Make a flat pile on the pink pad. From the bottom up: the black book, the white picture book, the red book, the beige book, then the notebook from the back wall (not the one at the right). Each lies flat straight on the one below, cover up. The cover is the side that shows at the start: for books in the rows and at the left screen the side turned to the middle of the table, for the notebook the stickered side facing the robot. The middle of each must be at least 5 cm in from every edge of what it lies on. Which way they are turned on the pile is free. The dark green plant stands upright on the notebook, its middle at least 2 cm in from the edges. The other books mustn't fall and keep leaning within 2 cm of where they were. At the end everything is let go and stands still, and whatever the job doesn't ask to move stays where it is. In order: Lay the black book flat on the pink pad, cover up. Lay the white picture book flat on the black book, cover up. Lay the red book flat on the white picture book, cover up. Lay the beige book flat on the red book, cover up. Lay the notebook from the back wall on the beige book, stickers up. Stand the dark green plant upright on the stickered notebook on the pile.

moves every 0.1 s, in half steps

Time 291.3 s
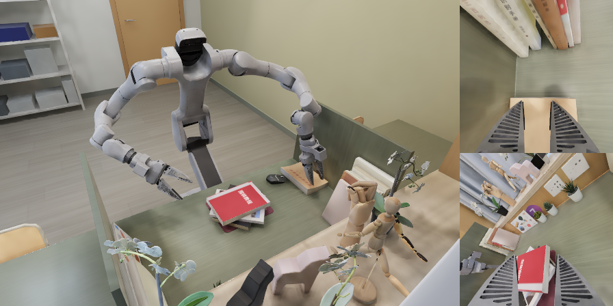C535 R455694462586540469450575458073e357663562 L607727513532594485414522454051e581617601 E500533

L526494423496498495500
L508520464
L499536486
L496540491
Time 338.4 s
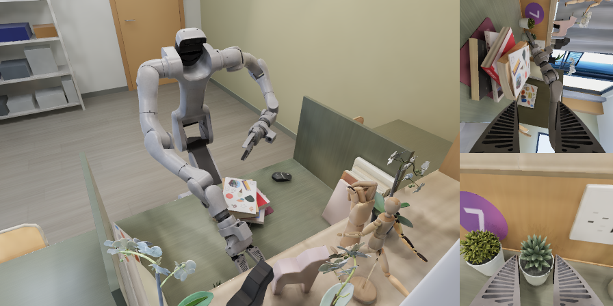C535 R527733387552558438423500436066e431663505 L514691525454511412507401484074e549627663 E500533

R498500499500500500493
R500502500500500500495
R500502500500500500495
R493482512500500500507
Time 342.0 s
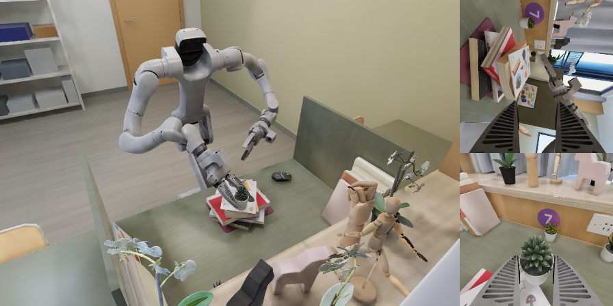C535 R512697450565558452440501420066e394677525 L514691525454511412507401484074e549627663 E500533

R491494572500490500500
R488496573500490500500e450492509
R488498573499490502500e446486503
R488500569499490502500
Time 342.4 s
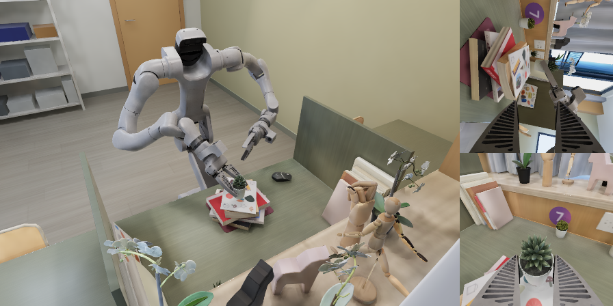C535 R510696465568558456446501416066e387676527 L514691525454511412507401484074e549627663 E500533

R491504572500490500500
R494506554500494500500
R497514535e460484499
R498524521500498500500e455480494
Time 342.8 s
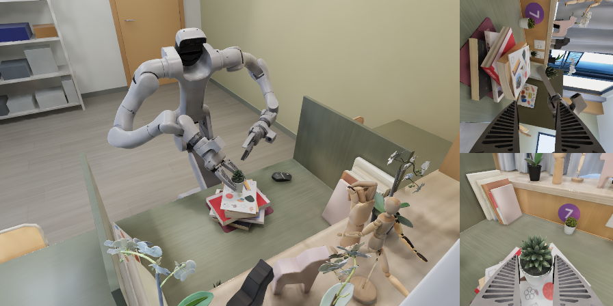C535 R509697475570559459449501414066e380674530 L514691525454511412507401484074e549627663 E500533

R495528509
R498530504
R499530502
R500530500
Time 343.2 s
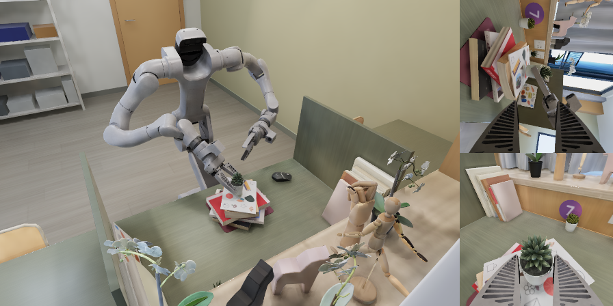C535 R509703475570558459450500414066e376672530 L514691525454511412507401484074e549627663 E500533

R502518501500500500514
R500508500500500500514
R500502500500500500510
hold
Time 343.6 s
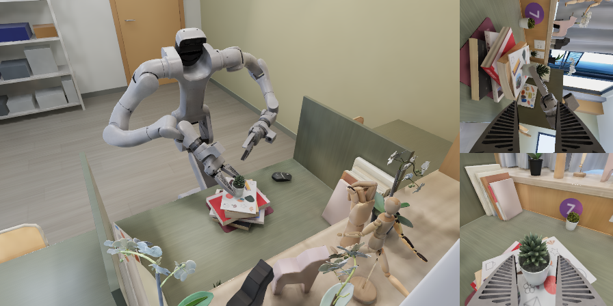C535 R509704475570559460450500414078e375672531 L514691525454511412507401484074e549627663 E500533

hold
hold
hold
R500500500500500500521
R500500500500500500521
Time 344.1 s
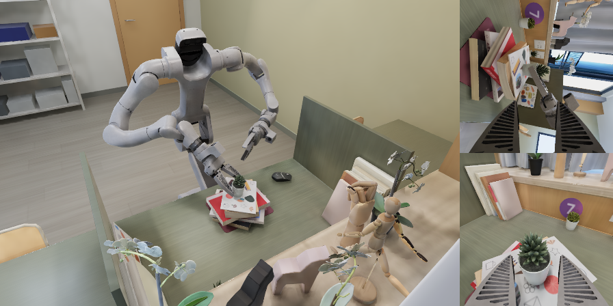C535 R509704475570559460450501414091e374672531 L514691525454511412507401484074e549627663 E500533

R485488510500500500512
R470474518
R461470522
R459474526
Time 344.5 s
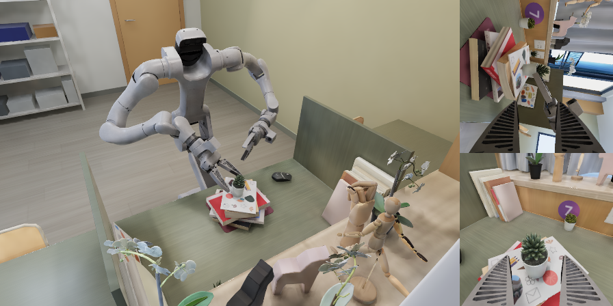C535 R504699478571558459450501414097e370670532 L514691525454511412507401484074e549627663 E500533

R459474526
R462472525
R457464529
R452454531
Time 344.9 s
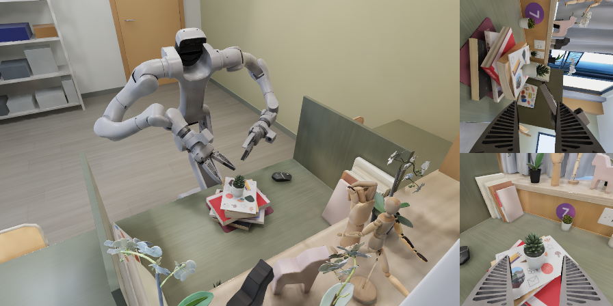C535 R496691482571558459449501414097e364667535 L514691525454511412507401484074e549627663 E500533

R454456530
R460462528
R477480517e476480503
R491498509e484486500
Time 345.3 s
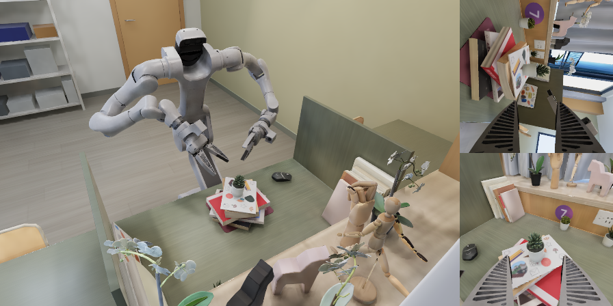C535 R490685486570559460450501414097e360664535 L514691525454511412507401484074e549627663 E500533

hold
hold
hold
hold
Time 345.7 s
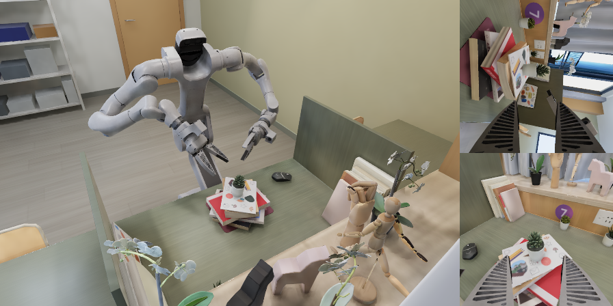C535 R490685487570559460450501413097e359663535 L514691525454511412507401484074e549627663 E500533

hold
hold
hold
hold
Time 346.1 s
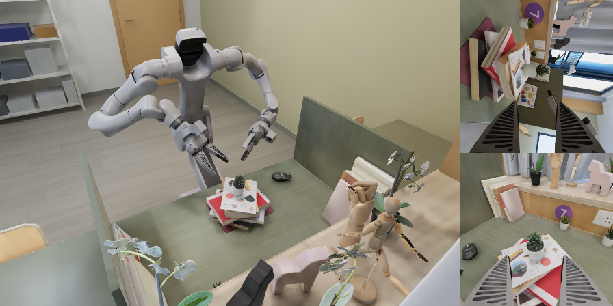C535 R490685486570559460450501414097e359663535 L514691525454511412507401484074e549627663 E500533

hold
hold
hold
hold
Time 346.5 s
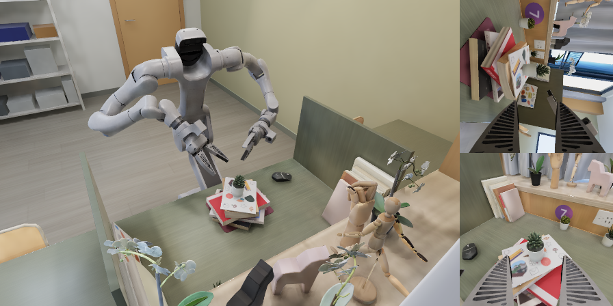C535 R490684486570559460450501413097e359663535 L514691525454511412507401484074e549627663 E500533

done
